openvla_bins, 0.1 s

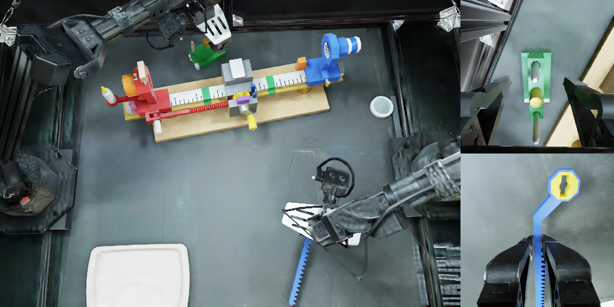R 178 163 823, 3 20 98, 96 28 -9, 9. L -43 -282 928, 1 26 97, 50 83 -23, 62. Camera 885, 0 -27 -96

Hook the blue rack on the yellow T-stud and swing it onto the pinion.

129 122 127 133 127 114 0 128 128 128 128 128 128 247
